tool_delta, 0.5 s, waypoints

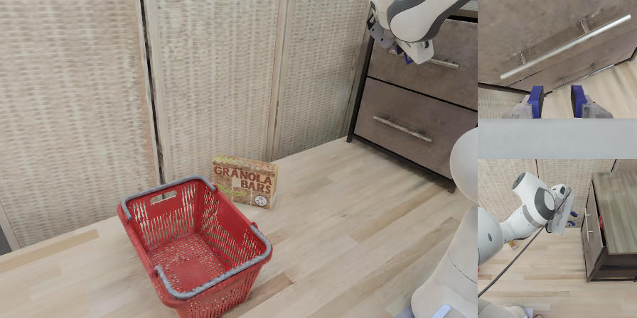R 433 182 857, 49 76 43, 25 35 -90, 33. Camera 544, 1 51 86, 100 -3 0

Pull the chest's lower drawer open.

R448535558518518548501
